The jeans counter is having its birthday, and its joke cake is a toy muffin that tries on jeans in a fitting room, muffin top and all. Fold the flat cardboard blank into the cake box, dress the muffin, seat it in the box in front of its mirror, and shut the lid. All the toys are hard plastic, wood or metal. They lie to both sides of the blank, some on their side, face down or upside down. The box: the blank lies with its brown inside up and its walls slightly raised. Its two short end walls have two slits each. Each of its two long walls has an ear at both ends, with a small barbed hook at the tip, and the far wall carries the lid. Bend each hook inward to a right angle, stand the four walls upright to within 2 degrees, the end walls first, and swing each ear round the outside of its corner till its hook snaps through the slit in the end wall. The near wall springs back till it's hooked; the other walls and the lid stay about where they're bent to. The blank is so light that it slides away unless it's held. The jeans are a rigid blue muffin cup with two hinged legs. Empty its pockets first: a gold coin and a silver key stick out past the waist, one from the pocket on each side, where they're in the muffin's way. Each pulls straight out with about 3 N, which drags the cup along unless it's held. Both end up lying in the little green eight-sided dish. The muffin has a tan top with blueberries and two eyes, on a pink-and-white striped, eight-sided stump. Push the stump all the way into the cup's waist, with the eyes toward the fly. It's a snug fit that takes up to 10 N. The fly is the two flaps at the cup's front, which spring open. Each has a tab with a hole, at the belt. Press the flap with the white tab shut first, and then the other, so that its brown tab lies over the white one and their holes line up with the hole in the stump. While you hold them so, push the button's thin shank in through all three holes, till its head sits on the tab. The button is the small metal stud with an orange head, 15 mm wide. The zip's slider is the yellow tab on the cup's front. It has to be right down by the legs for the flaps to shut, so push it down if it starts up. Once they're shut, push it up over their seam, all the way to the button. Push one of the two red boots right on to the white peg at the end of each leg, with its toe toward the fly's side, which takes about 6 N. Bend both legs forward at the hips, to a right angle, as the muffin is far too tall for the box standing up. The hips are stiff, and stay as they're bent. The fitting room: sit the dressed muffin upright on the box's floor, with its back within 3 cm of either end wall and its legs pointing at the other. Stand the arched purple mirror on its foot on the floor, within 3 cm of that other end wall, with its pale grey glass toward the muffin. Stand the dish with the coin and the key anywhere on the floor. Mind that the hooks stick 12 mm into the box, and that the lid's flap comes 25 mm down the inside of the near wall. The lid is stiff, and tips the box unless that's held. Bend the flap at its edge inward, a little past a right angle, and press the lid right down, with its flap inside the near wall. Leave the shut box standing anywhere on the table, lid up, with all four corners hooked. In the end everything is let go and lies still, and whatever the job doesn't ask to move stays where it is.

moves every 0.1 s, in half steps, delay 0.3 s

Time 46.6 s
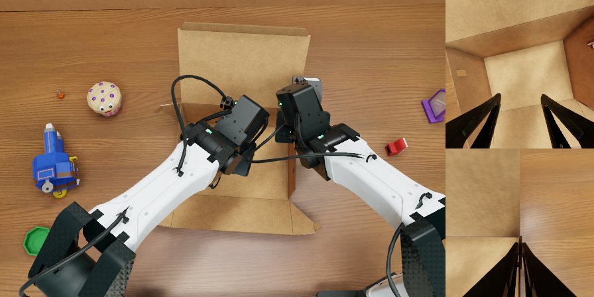C570 R542701337503579561600500495005 L504700317506593536596504472059

L517422518518504486500
L517422518518504486500
L514434515516504489500
L507458508510502493500
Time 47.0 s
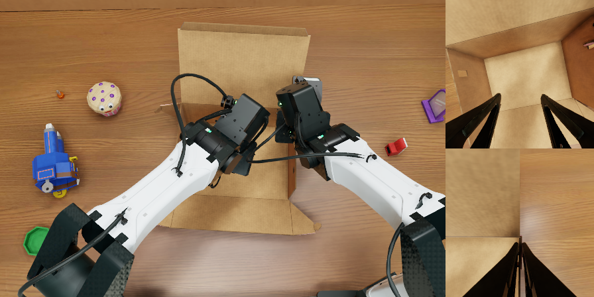C570 R542701337503579561600500495005 L505698317507593536596504471059

L502486501
hold
hold
hold
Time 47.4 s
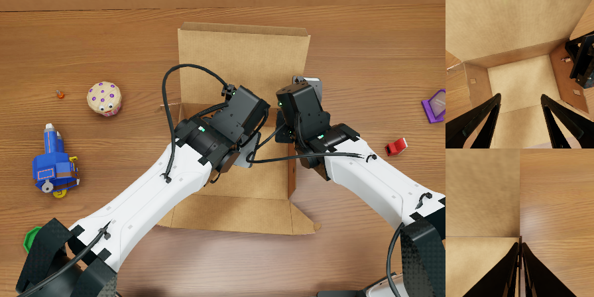C570 R542701337503579561600500495005 L507689320513589543595501470059

L473504512494496501500
L447506528490494503500
L426506542488490503500
L449502535492494501500
L453510533490496500500
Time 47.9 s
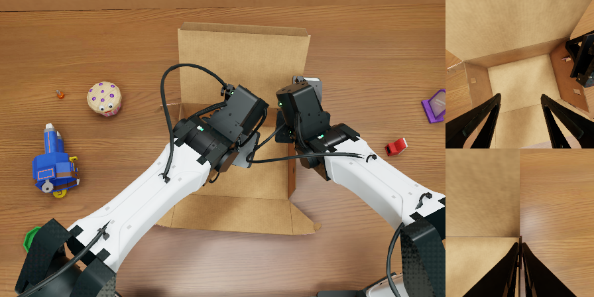C570 R542701337503579561600500495005 L505690320513590541596500470059

L445520534486496499500
L429524545483492500500
L451524533487496500500
L455522531487498498500
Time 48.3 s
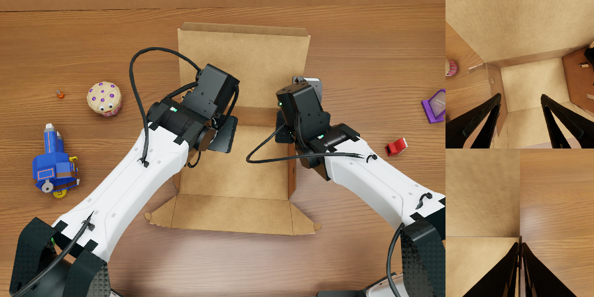C570 R542701337503579561600500495005 L495688325510592539597499476059

L448522533485498496500
L429522545484494495500
L451522533487496498500
L453522533488498496500
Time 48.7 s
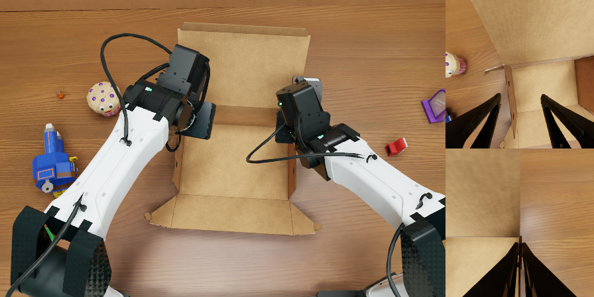C570 R542701337503579561600500495005 L485688331510594534598497480059

L448522533488498493500
L428524543486496492500
L449524532488498493500
L453524533489500492500
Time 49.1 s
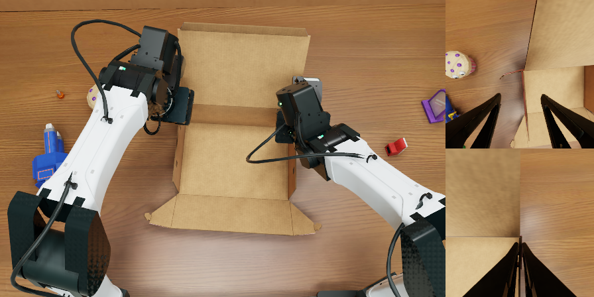C570 R542701337503579561600500495005 L475689336510595529599494484059

L449524535487500490500
L431526543488496489500
L449526532490498493500
L460532527492500491500
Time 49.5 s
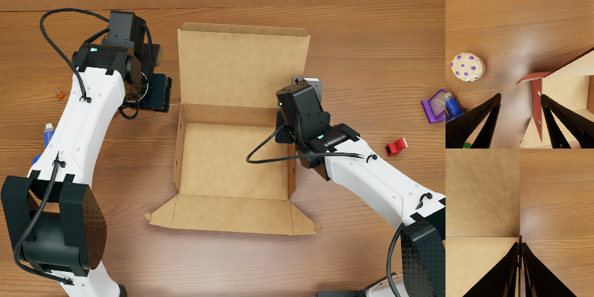C570 R542701337503579561600500495005 L465689342513596525599490488059

L465534527492500491500
L462538527490500490500
L463540523490498490500
L478534516493500492500
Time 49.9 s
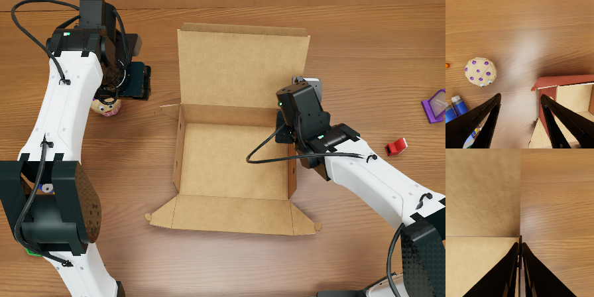C570 R542701337503579561600500495005 L456690347515596523599486491059

L493536510495500494500
L501540506494500495500
L502544504494500495500
L503550502492500497500
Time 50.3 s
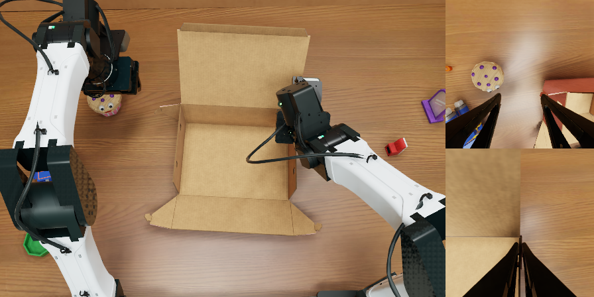C570 R542701337503579561600500495005 L451693350518596521598483492059

L504554498492500497500
L505560494490500497500
L506560492488500496500
L506554492490500497500
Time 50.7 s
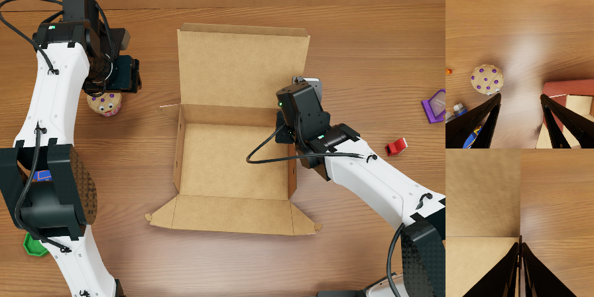C570 R542701337503579561600500495005 L451693352519596523598483491059

L504550491490500497500
L504546491490500497500
L503542492490500497500
L503540492490500497500
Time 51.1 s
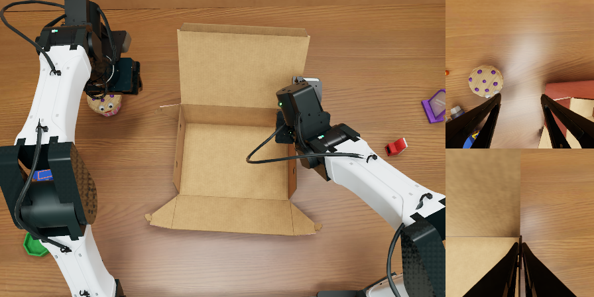C570 R542701337503579561600500495005 L451696352519596523598483491059

L503540492490500497500
L503536492491500498500
L504524495494500498500
L501508498
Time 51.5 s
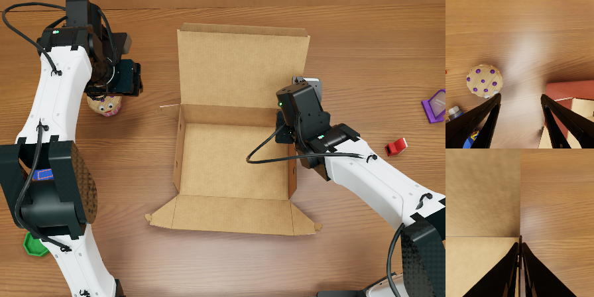C570 R542701337503579561600500495005 L451697351519596522598482492059

hold
hold
hold
L504518498
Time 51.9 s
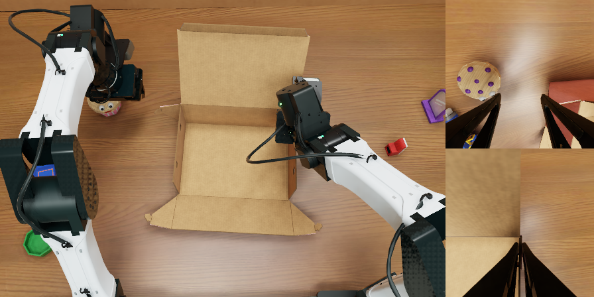C570 R542701337503579561600500495005 L451701350520596518598481492059

L509536494500498500500
L512550487
L516550485497496500500
L514528488
L507510490
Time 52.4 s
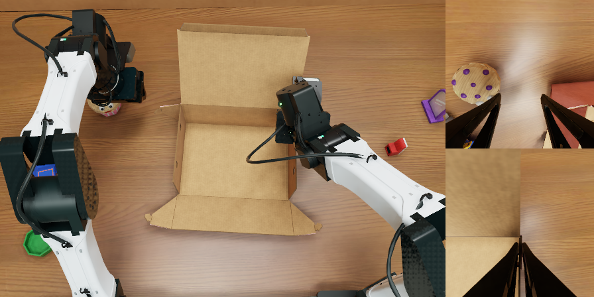C570 R542701337503579561600500495005 L451705350520596519598481492059

L504496491500490500500
L506494489502486501500
L510490483502484501500
L512478484504482501500
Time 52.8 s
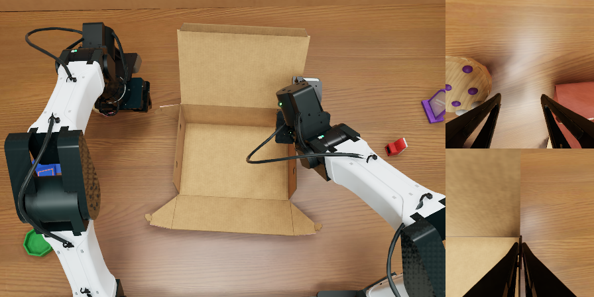C570 R542701337503579561600500495005 L453711348520596518598481492059

L510466487506482502500
L506460489508480503500
L506462489509480504500
L508466489509480504500
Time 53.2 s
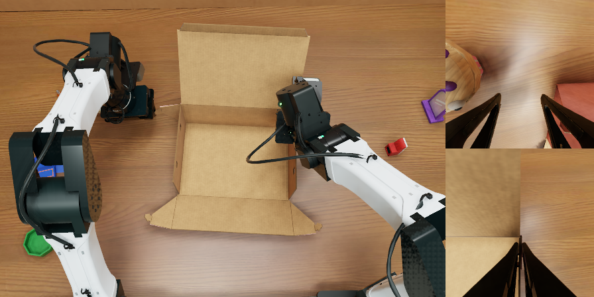C570 R542701337503579561600500495005 L456715345521597516598479498059

L508466489506478505500
L506468489506478505500
L501468496506482505500
L500470497506478505500
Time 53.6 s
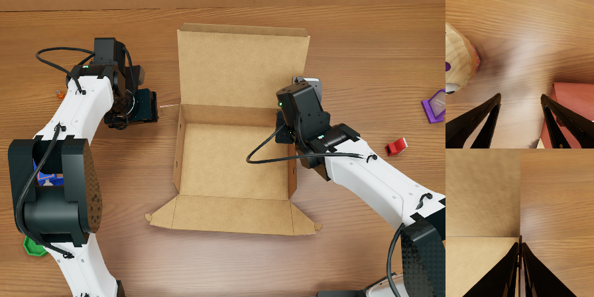C570 R542701337503579561600500495005 L458714342519597518598479506059

L500470497508474506500
L503470492508470506500
L503468492506468505500
L502468497508476503500
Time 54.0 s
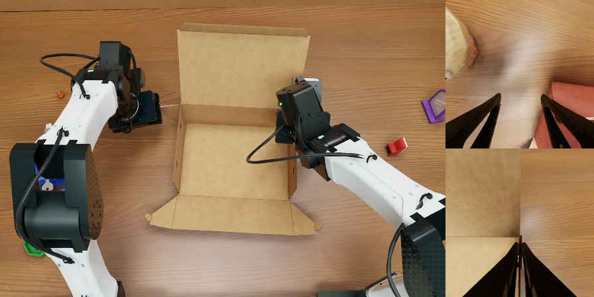C570 R542701337503579561600500495005 L459714340518597518597479513059

L499470502508484503500
L499470504508490503500
L499470504508494503500
L499470504508494503500
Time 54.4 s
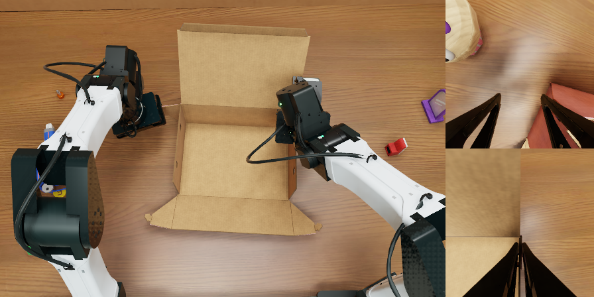C570 R542701337503579561600500495005 L460714339514597520595481525059

L499470504509496504500
L499474504508496503500
L498484503
L497496500
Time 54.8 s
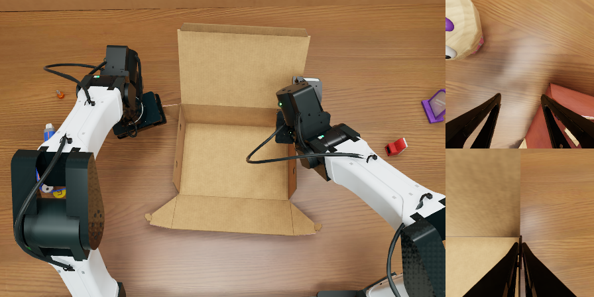C570 R542701337503579561600500495005 L460713339514597521594481527059

hold
hold
hold
L487502498
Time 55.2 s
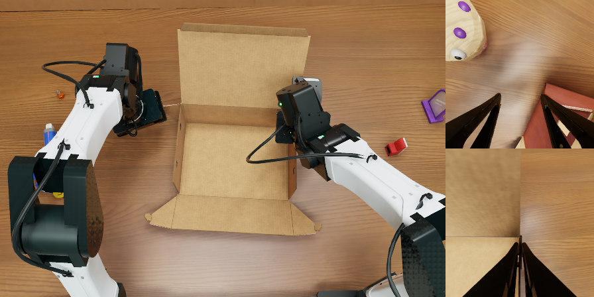C570 R542701337503579561600500495005 L460710339513596524594481528059

L476502492
L470500497500506500500
L462496504501510498500
L471492526504526495500
L483488542503540492500
L497486560503550490500
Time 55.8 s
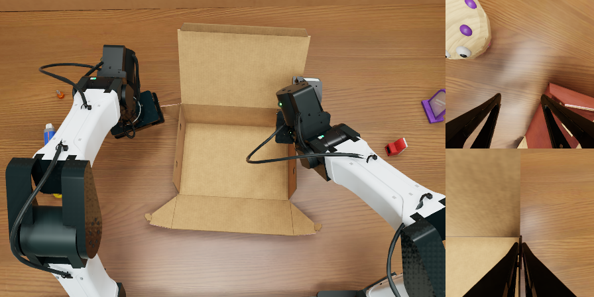C570 R542701337503579561600500495005 L458711339512597523594482528059

L503498562500556487500
L519506549500548487500
L532506541504540488500
L544506521502526491500
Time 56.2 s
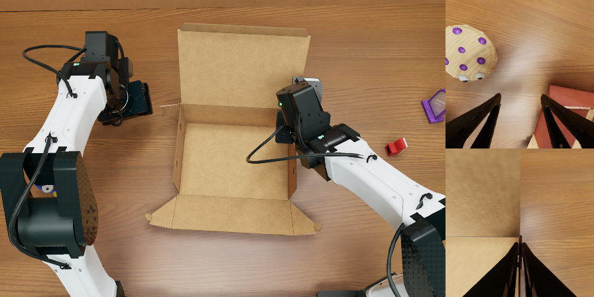C570 R542701337503579561600500495005 L454707344516596522597480514059

L551508508499518492500
L546512492496512492500
L533512482496508492500
L519512472498504493500
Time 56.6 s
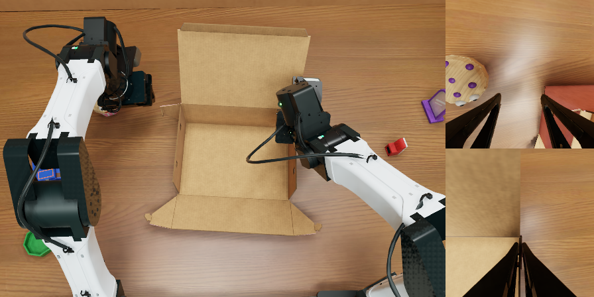C570 R542701337503579561600500495005 L457706349522595521597478498059

L515506466501502496500
L518496466512500504500
L521492468520498510500
L522494467522496514500
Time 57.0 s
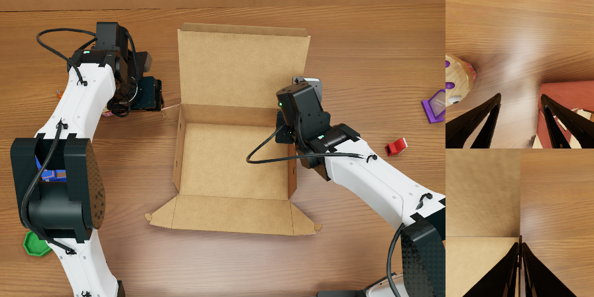C570 R542701337503579561600500495005 L461708347523595520597477495059

L524498468520494517500
L516506475509496512500
L509510482501498506500
L500514490
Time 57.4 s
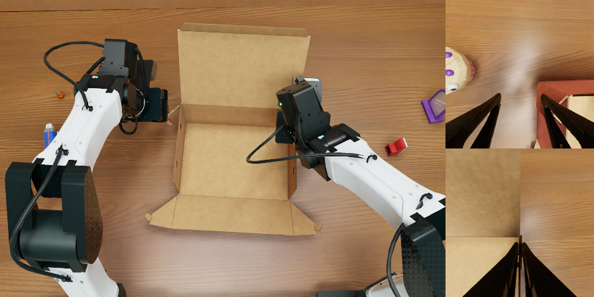C570 R542701337503579561600500495005 L464705343518592534598484493059

L502514491
L500488493
L498466493
L500444497500500500500
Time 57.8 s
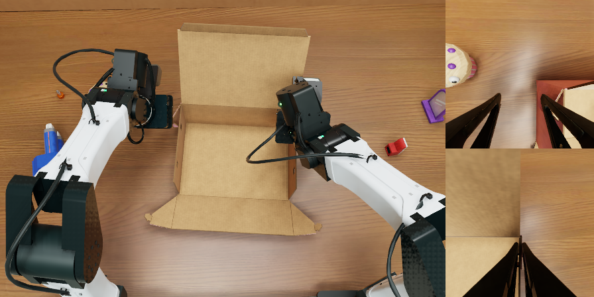C570 R542701337503579561600500495005 L466705341513592538599488494059

L505424516513500500500
L522430524529500504500
L539448521540498510500
L548472513542496514500
